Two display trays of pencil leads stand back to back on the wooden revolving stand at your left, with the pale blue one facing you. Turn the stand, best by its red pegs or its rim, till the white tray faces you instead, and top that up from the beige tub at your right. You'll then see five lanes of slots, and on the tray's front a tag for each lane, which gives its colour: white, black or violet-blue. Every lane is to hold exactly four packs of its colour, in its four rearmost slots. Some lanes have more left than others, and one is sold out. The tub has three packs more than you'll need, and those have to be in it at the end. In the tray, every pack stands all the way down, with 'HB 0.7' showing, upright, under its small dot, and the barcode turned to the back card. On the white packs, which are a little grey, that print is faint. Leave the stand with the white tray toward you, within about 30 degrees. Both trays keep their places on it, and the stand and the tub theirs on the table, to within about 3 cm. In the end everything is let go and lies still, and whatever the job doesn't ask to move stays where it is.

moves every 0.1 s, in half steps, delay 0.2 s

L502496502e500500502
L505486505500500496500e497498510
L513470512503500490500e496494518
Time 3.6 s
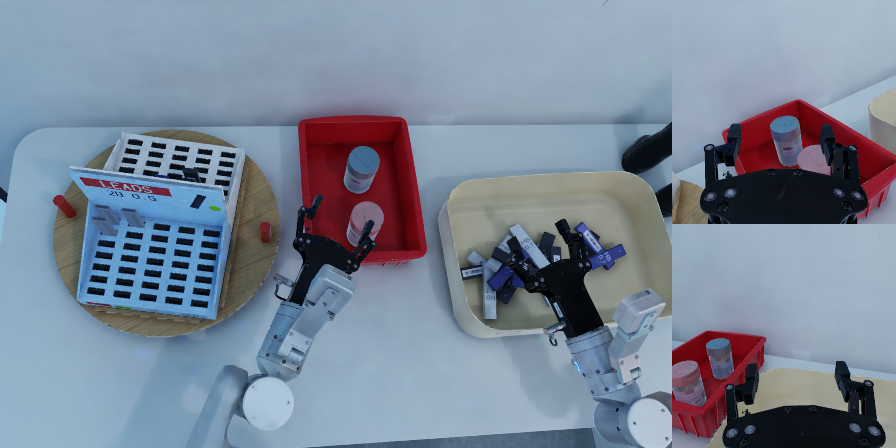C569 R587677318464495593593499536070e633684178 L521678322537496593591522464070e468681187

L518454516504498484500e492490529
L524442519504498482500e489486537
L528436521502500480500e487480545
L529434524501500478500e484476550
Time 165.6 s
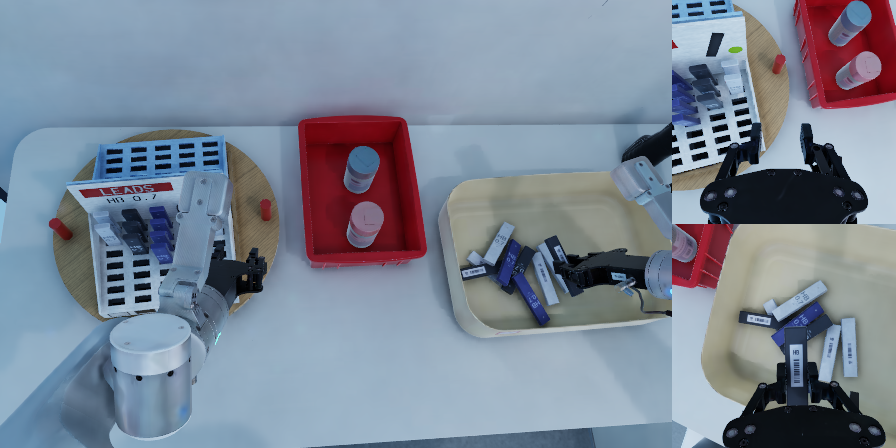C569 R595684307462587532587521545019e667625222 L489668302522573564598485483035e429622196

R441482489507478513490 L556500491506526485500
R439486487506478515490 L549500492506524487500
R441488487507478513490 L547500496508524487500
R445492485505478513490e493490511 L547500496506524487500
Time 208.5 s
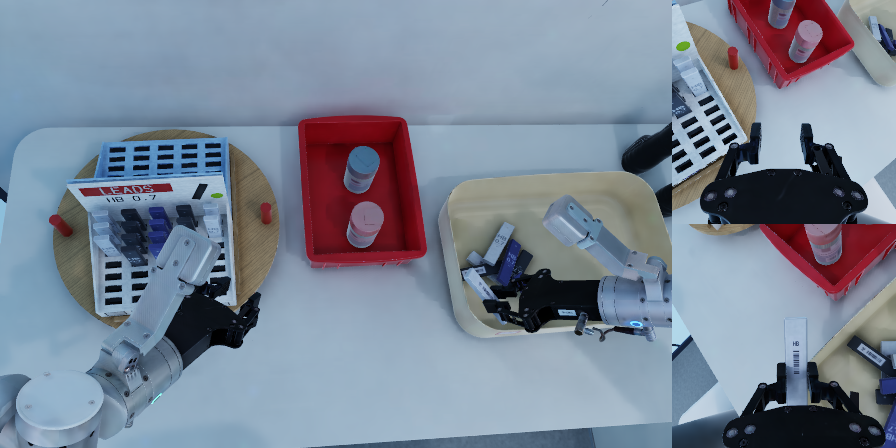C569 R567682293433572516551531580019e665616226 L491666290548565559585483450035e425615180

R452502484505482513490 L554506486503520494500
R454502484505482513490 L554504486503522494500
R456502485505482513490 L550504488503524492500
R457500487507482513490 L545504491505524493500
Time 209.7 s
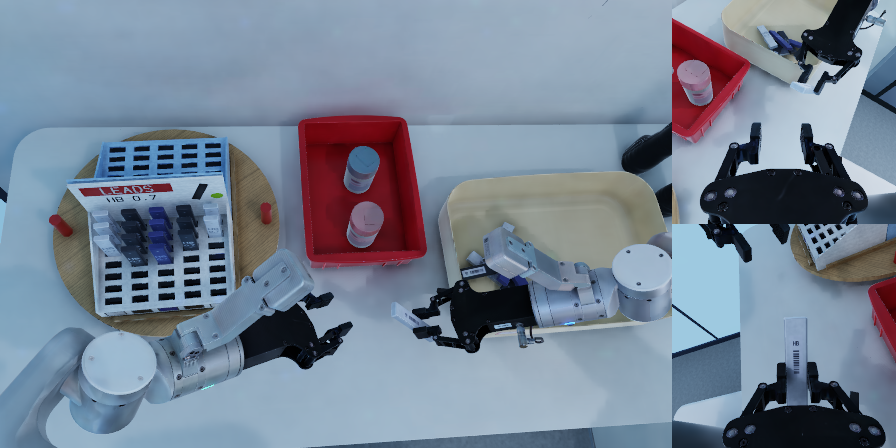C569 R542680285413548489503527596019e653625236 L518665284581548532546480414035e428617193

R484502496503488508490 L514506498502512498500
R486502498503492506490 L514506498500512498500
R484498496505488509490 L516504498500512496500
R486498496503490508490 L514504498500510496500
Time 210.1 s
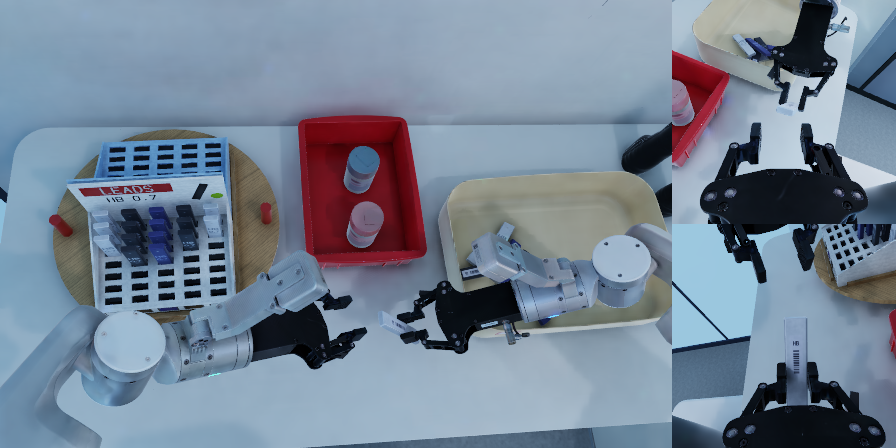C569 R539681284411542482491524597019e648628239 L522665283586545524536481408035e429617198

R486500498501492506490 L511506495502510496500
R486500496503490508490 L513506495502512496500
R488498497503492506490 L510506497500508498500
R490500499502492504490 L510504499500508498500
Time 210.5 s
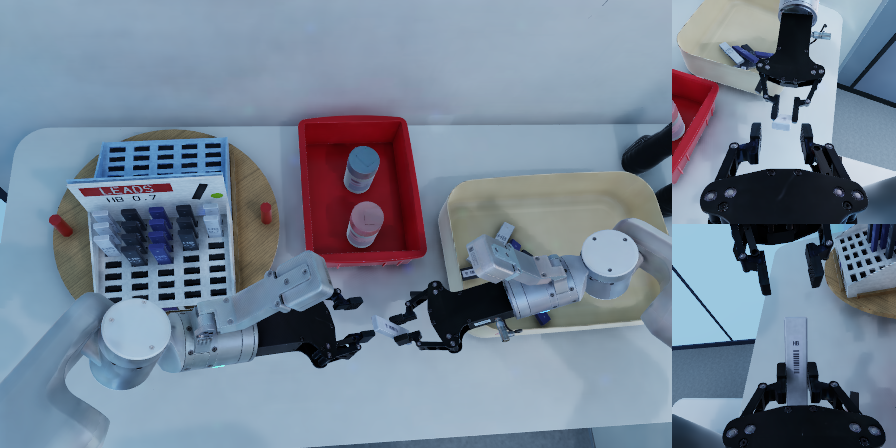C569 R536681282410536475482521596019e644630241 L525665282589542518527482405035e431618202

R490498499503490506490 L510504497500510498500
R492500499503494504490 L508504499
R496500500 L504504498
L500504498
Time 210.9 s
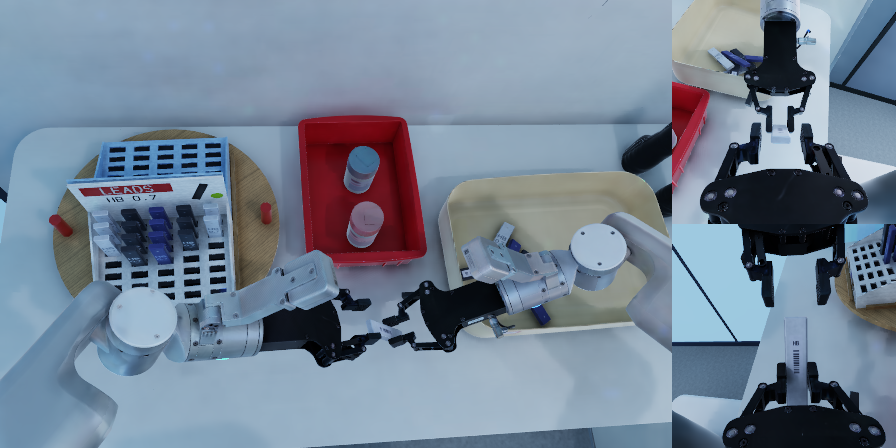C569 R534681282411534471476519595019e641631242 L527665282590541514522483404035e432618204

L500504498
L500504498
L500504498
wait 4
L502512498500500500493
L504520498500500498493
L504520498500498498495
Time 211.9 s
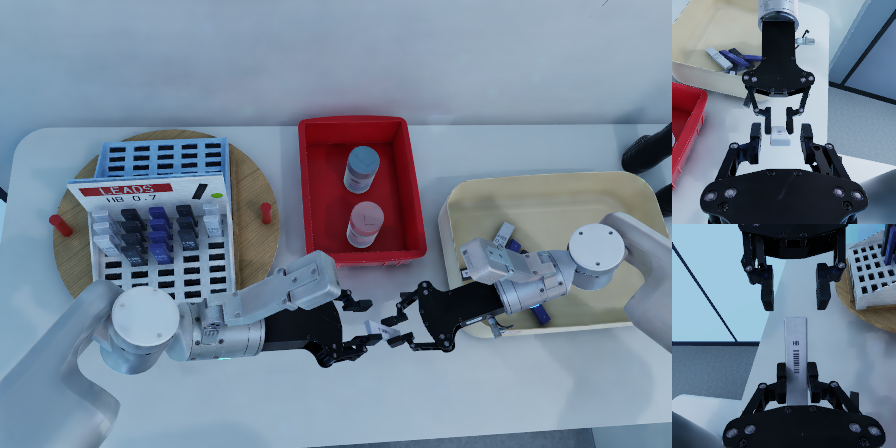C569 R534680282411534471476518595019e641631242 L527666282590541513522483404034e432619205

L502512500
L502510498
L502512498
L502514498
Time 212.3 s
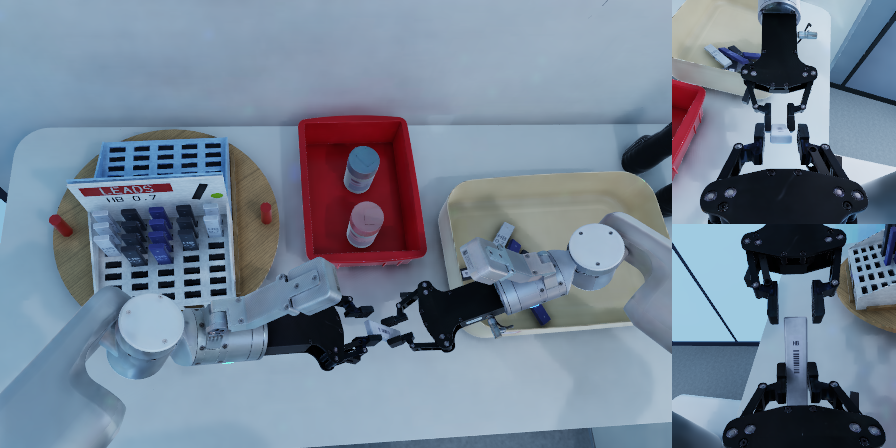C569 R534680282411534471476518595019e641631242 L527669282591540514523482404029e432620205

L504514498
L502512500
L500506500
hold
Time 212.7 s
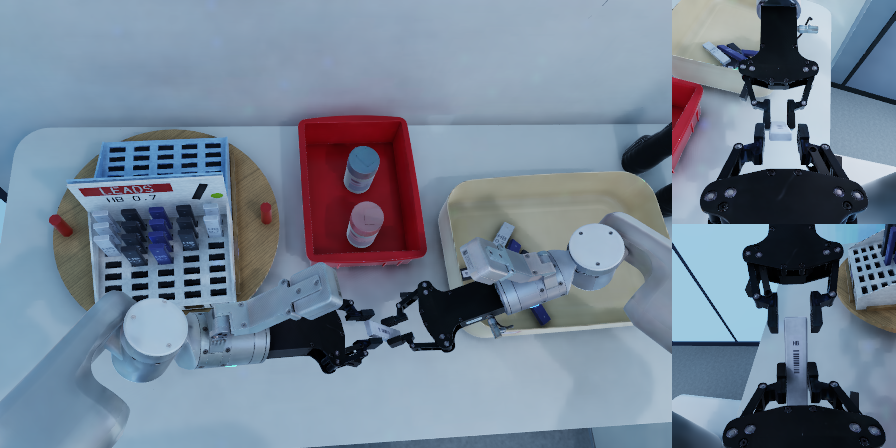C569 R534680282411534471476518595019e641631242 L528672281591540514523482404029e432620205

L500500502502500500480
L500500502502500500480
L500500502500500498487
L500498500500500498491
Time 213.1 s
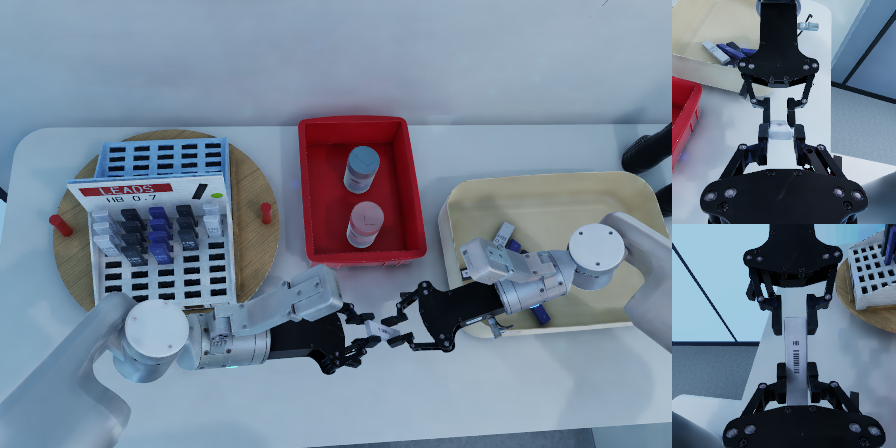C569 R534680282411534471476518595019e641631242 L528672281591540514523483404019e432621205

L500498500500500500491
L500498500500500500491
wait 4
R500500500500500500514
R500500500500500500514
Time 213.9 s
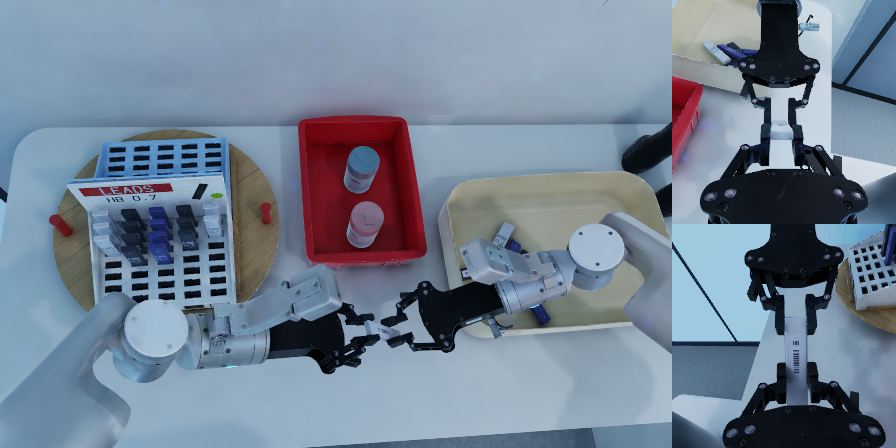C569 R534680282411534471476518595019e641631242 L528672281591540514523483404019e433621205

R500500500500500500511
hold
hold
hold
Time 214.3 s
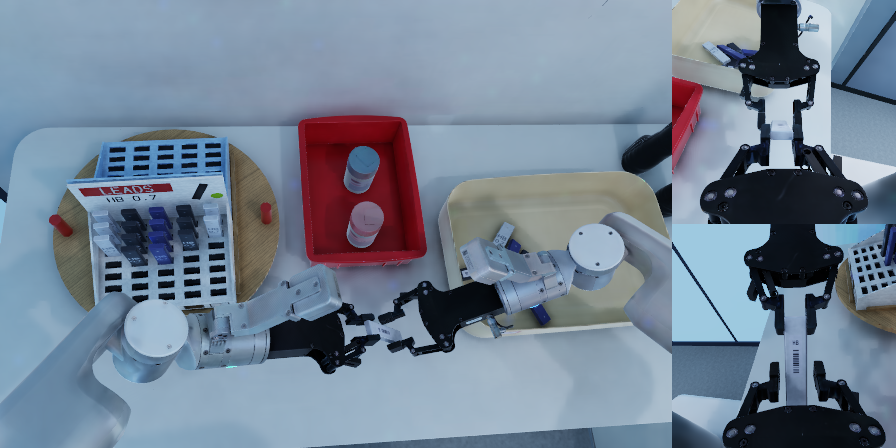C569 R534680282411534471476518595031e642631242 L528672281591540514523483404019e432620205

hold
R527490509 L482482502500496502490
R554480517 L465462504498494502490
R548482522 L469464506
R550486520500508498500 L468482514497484506490
R560486517498510496500 L461494520493470511490
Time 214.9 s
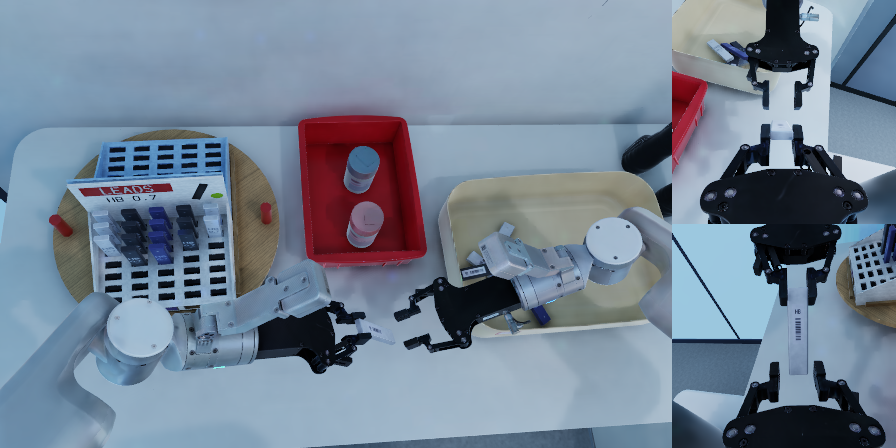C569 R541678284411535471476518595031e645629241 L523667281590540516525482405019e431619201

R549490514498510498500 L472492513497478506490
R547498510499514494500 L474494511497478506490
R557504509499520490500 L466502518493470511490
R573504515499526488500 L457500521491466511490
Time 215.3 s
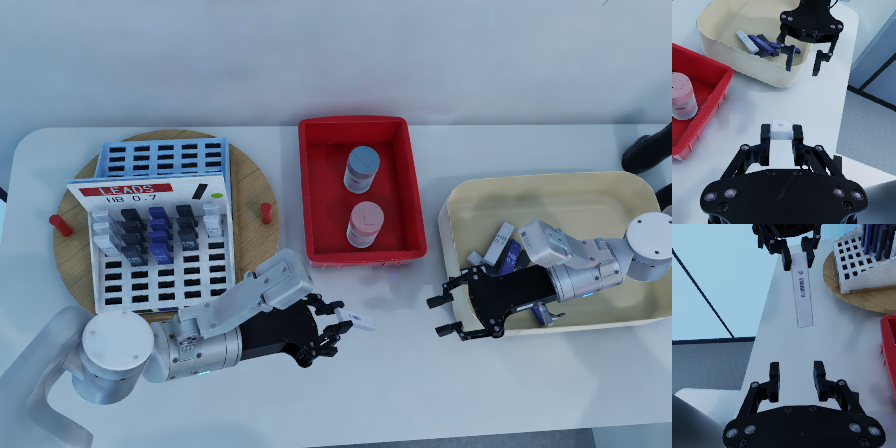C569 R552677287410538479486520597031e653626236 L516667285582548532546479414019e428617195

R573506513499526488500 L459496521493464511490
R571506511499524488500 L459498521492464513490
R567506510499524488500 L459498519493466511490
R563506510499524488514 L459498519493466511490
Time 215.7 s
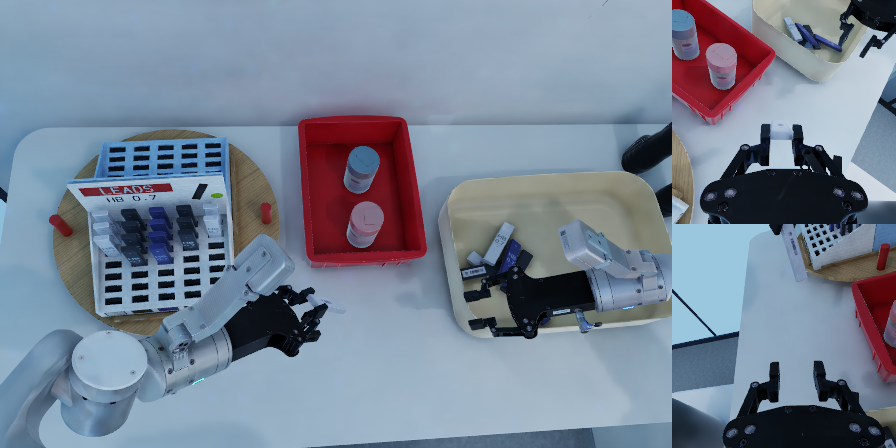C569 R565678290411545494503521598031e662623228 L509668289568557546566479428019e427616190

R564506508499522488514 L459498519492464513490
R562506507499522490509 L461498520492464513490
R557504509499522490500 L461498520493466511490
R556504507499520490500 L463498520491466511490
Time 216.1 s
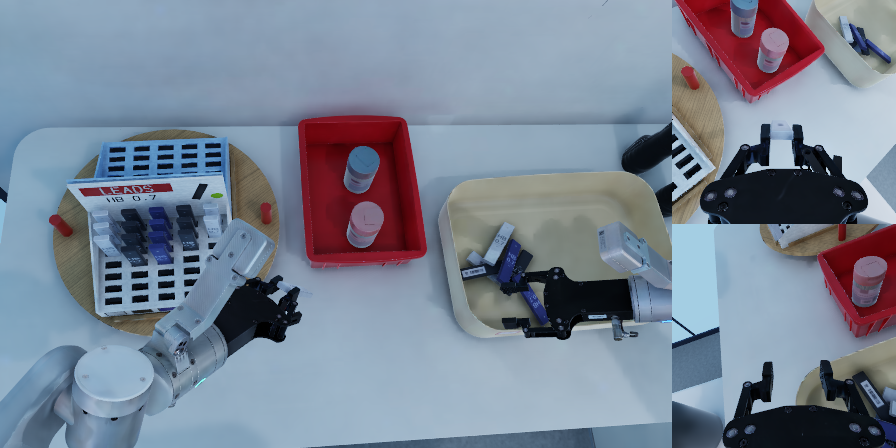C569 R579679293416553509523520595045e670620219 L498669294546566559586482453019e427615189

R552502506501518490500e523500460 L463498522491466511490
R551504508499518490500e521502462 L465498522492468513490
R548506506499518492500 L463500522492466513490
R546508506499518492500 L465498522493466511490
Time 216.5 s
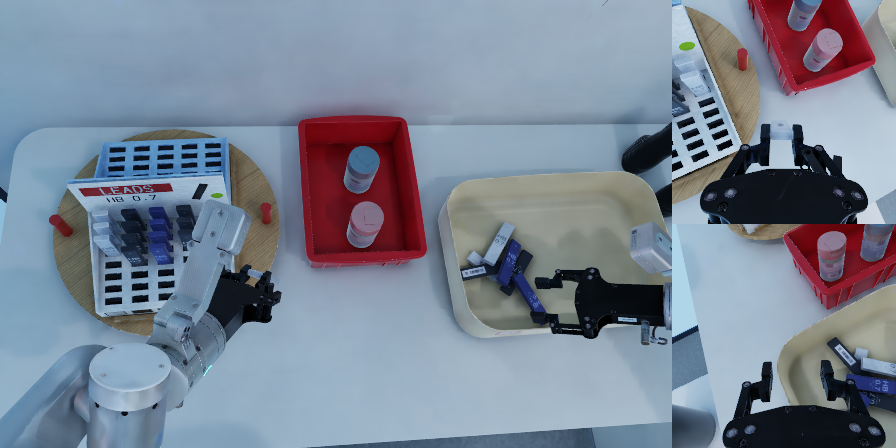C569 R588680294421558519535518592045e674619213 L491669297527573563596486475019e427614192

R544508503499518492500 L465498524493468511490
R542506505499518494500 L471500527493472509490
R540504505499518494500 L474502529493476509490
R536504504499518492500 L480508532491482507490
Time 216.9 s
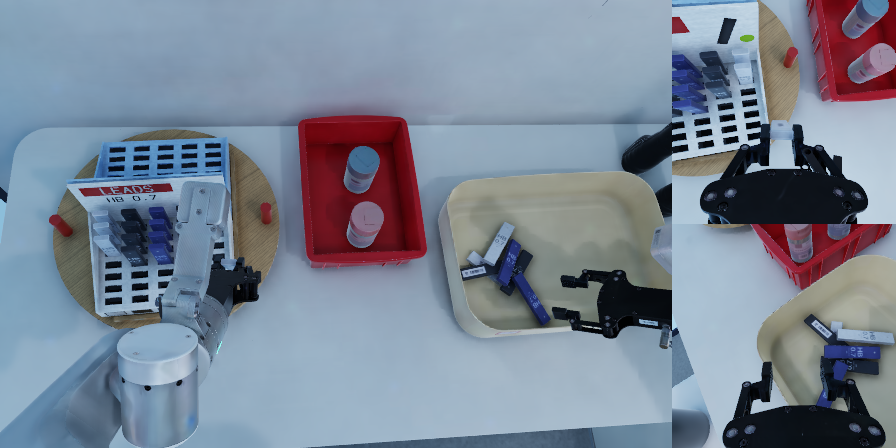C569 R597681296428563529548516586045e676618207 L483670301506578562600493498019e430613199

R534502504499518490500 L484510532491486505490
R530504506499520490500 L488512531494490503490
R528504505499522490500 L491512527494494501490
R526506503499524490500 L493514525492494501490
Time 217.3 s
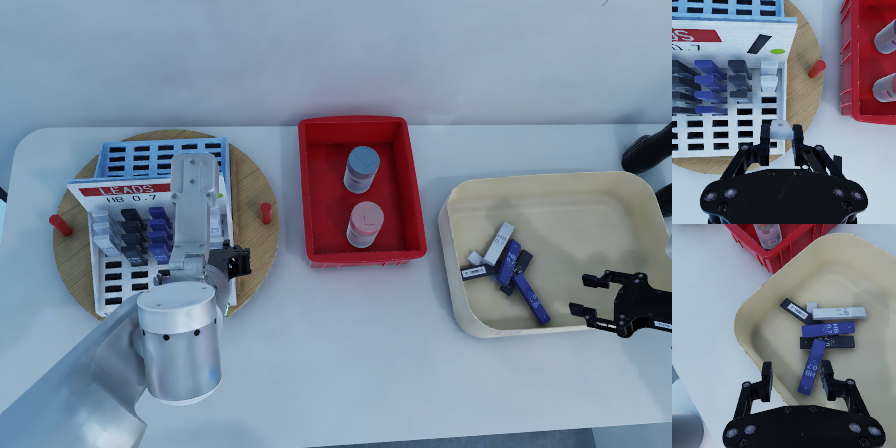C569 R605683298438569539562512577045e678617202 L479671308497582557599497510019e433612207

R524504503499524488500 L493514523494496501490
R512504497499514494500 L498510514e508514517
R508502499501512494500 L497512512496498502490e508516515
R514506502501516492500 L496512514494496501490
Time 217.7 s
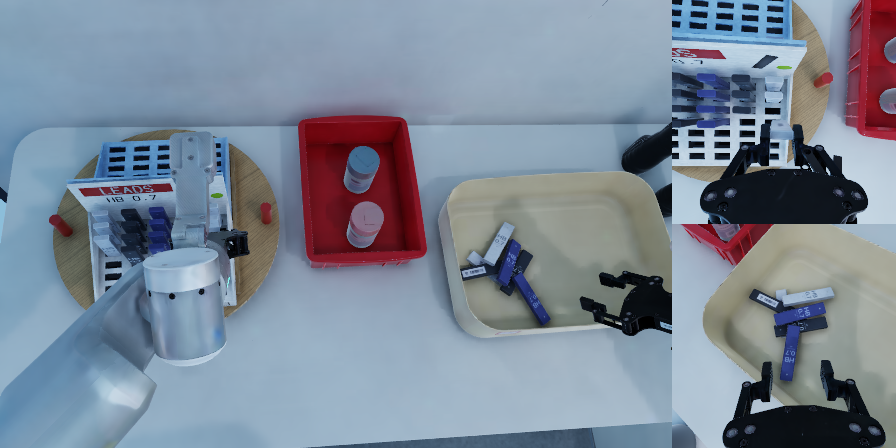C569 R609684299449572547573507568045e679617199 L478673312495584554599498512019e436613212

R508506497499512494500 L499510512
R508506497499512494500 L499506510
R510506499499514494500 L497508512496498500490
R506506497498510496500 L497508510
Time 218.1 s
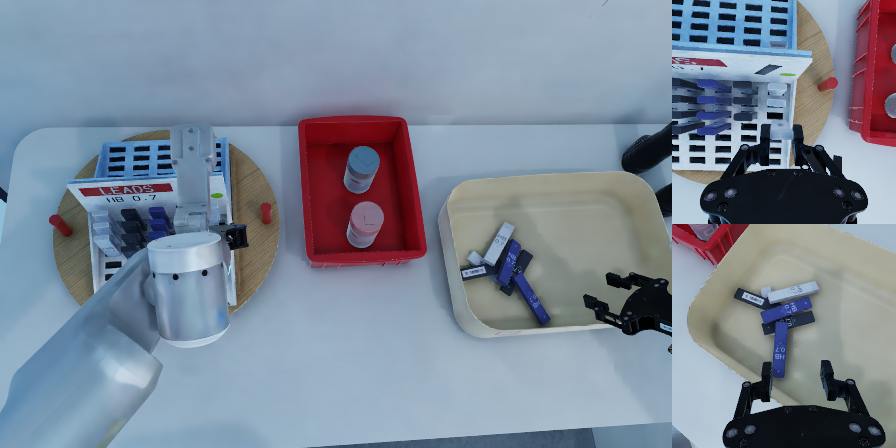C569 R612685299459575552580503559045e679617198 L477674314494585552599499514019e437614214

R506508497498510496500 L497508510
R510508499499512494500 L497508510498500502490
R504506497498506496500 L497506506
R497504496 L500504502e503512504
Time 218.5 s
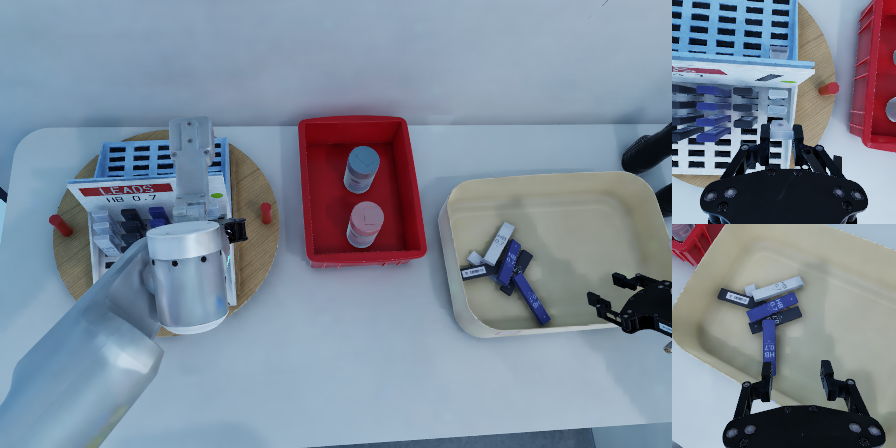C569 R614685300465576555585500553045e679617198 L477675316494586551599499514019e438614215

R497504496 L500504500e500514502
R496504498 L500504500
R498502498 L500504500
R498502498
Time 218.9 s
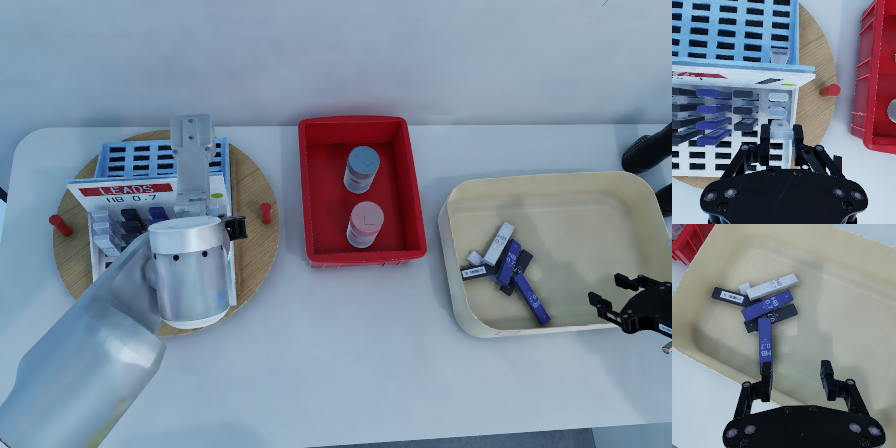C569 R614685300466576555585500553045e679617199 L477676316494586550599499514019e439615216

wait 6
R481510520490514497506
R463520540483526492506
R460510533489514493500
R459508535489514493500
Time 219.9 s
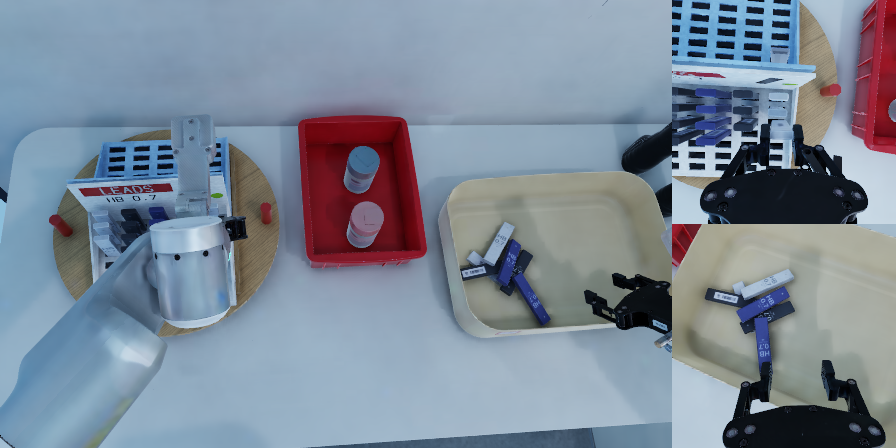C569 R611688303474581552590501543049e677618205 L477676316493586550599500514019e439616216

R462514548485526492500
R461508538491516495500
R463510538491516493500
R464520546485526490500
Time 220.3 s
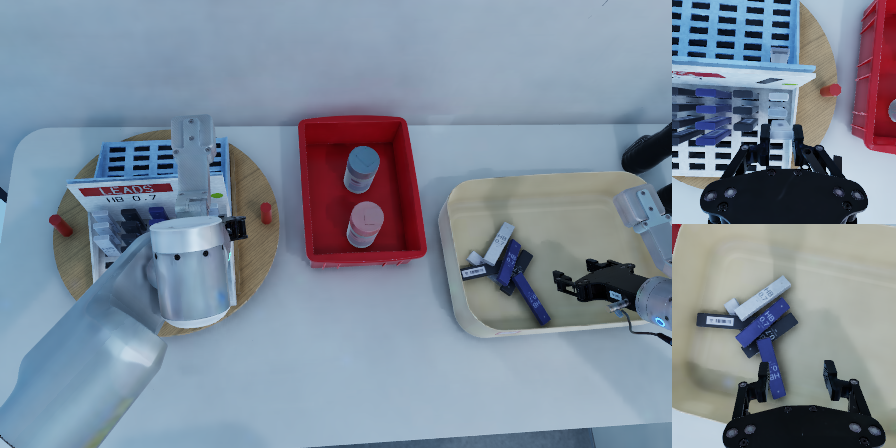C569 R604691309484587547595500532050e668620221 L477676316493586550599500514019e439616216

R461512538489516495500
R465512536491514495500
R473518537489520493500
R465518536489518493500e427522552
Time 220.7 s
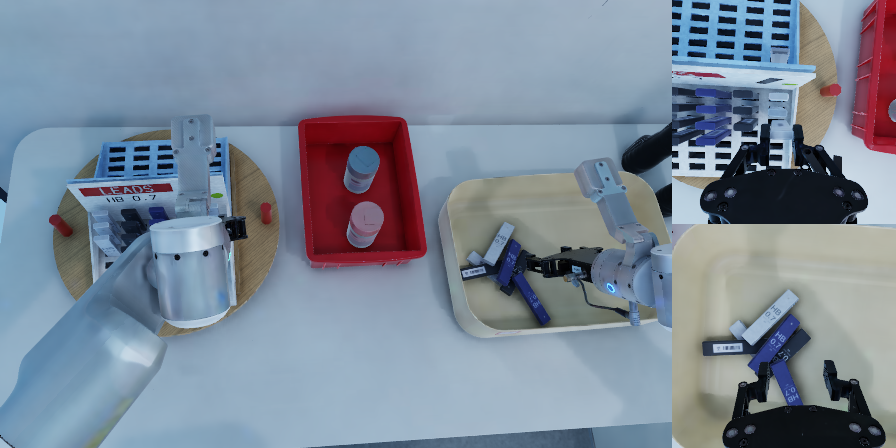C569 R599695316495592540598498518050e657622233 L477676316493586550599500514019e439616216

R479508524495510495500e456520529
R480512516494510497500
R486514516492512497500
R484510518494510497500
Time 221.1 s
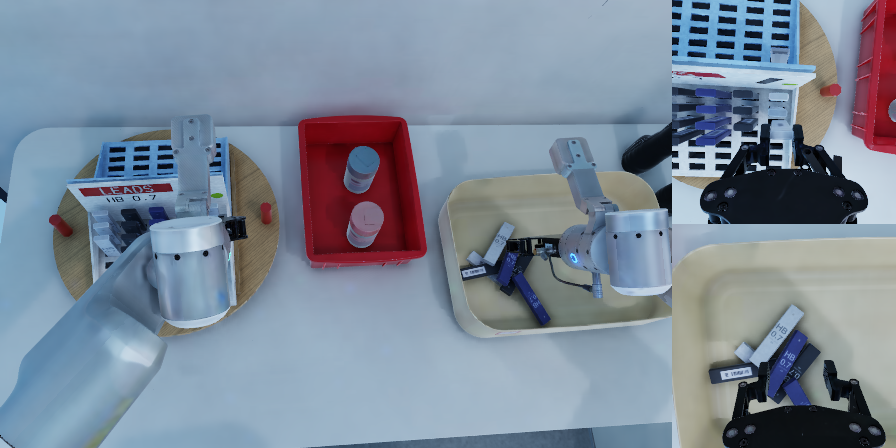C569 R594698321502594534600495508050e646624241 L477676316493586550599500514019e439616216

R490508517496508498500
R490506513496506498500
R492506513496506498500
R493506511497506496500
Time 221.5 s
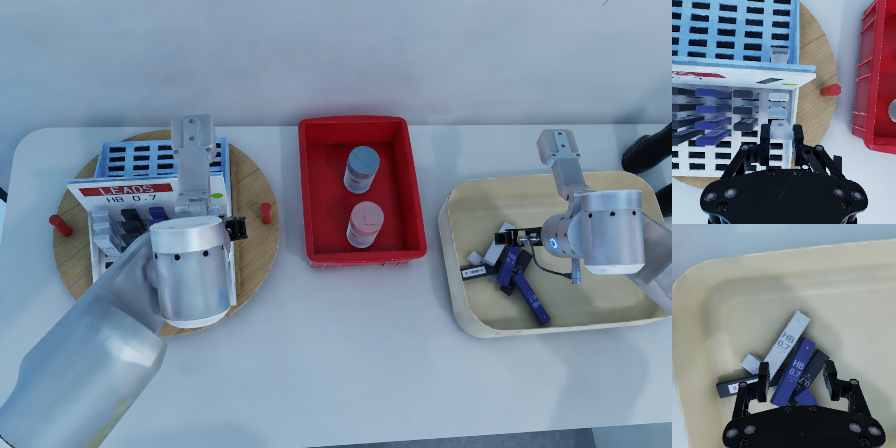C569 R590700324505595530600494502050e638625245 L477676316493586550599500514019e439616216

R493504511497506496500e471514509
R493502511e477516507
R495504505
hold
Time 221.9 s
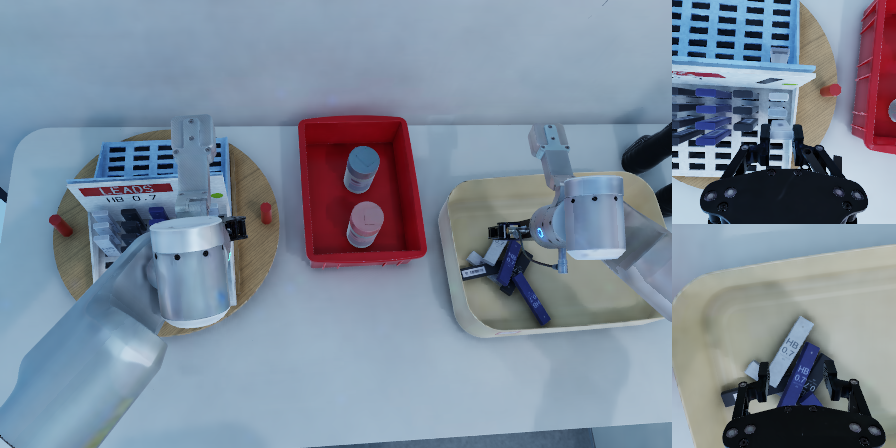C569 R589701325508596528600492500050e634626246 L477676316493586550599500514019e439616216

R504500502
R504500502
R504500502
hold
hold
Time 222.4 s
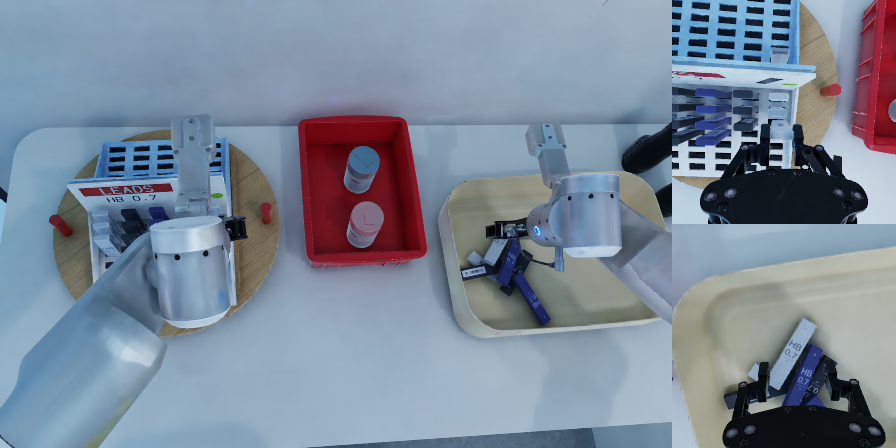C569 R589701326508596528600492500050e633627246 L477676316493586550599500514019e439616216

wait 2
R502506502500502500500
R502512502
R500512502
R502512502 L498504498
R502514504 L496510498500504500490
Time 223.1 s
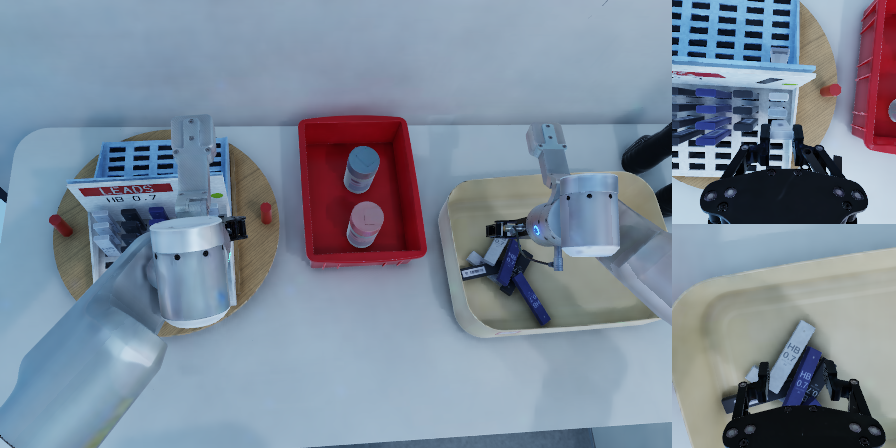C569 R589703326508596528600492499050e633628246 L477676316493586550599500514019e439616216

R502514502 L496510498500506500490
R502514500498500502500 L497512496
R502514502 L497512496
R504512502e494518497 L498512496e498518498
